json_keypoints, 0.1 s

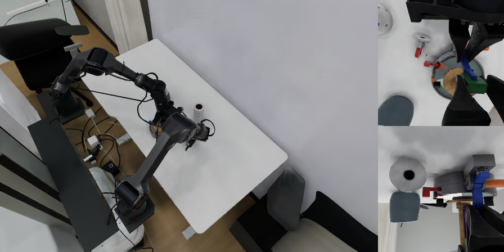R 335 -46 63, -25 79 -56, -95 -31 -1, 9. L 324 -23 120, 2 -7 -100, -95 -33 0, 32. Camera -2 -611 1095, 34 43 -84, 78 -62 0
{"right": {"points": [365.5, -140.2, 130.4, 349.0, -41.1, 63.2, 320.9, -50.3, 63.0]}, "left": {"points": [322.0, -15.0, 240.0, 299.7, -31.6, 120.4, 349.1, -14.6, 120.2]}}

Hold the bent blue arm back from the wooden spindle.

{"right": {"points": [365.3, -140.3, 130.5, 344.6, -42.6, 63.2, 325.6, -48.8, 63.1]}, "left": {"points": [322.2, -15.0, 245.4, 300.8, -32.9, 125.7, 351.1, -15.6, 126.0]}}
